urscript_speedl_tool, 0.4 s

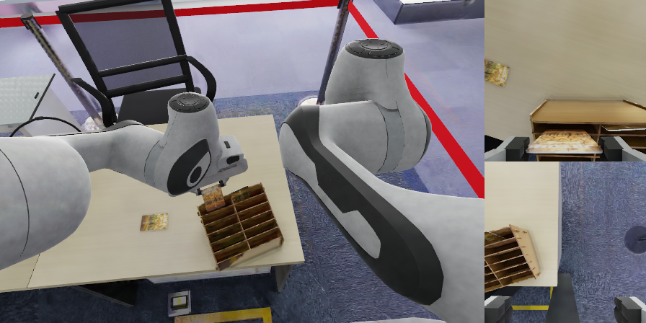R 166 468 317, 1 100 1, 100 -2 9, 78. L -105 574 342, -1 100 -1, 92 1 38, 53. Camera 777, -3 81 59, 100 4 0

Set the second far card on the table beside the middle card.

speedl(in_tool([0.000, 0.000, 0.000, 0.00, 0.00, 0.00]), a=5) # right
rq_move(0) # right
speedl(in_tool([0.076, -0.070, -0.029, -0.07, -0.09, -0.48]), a=5) # left
rq_move(92) # left
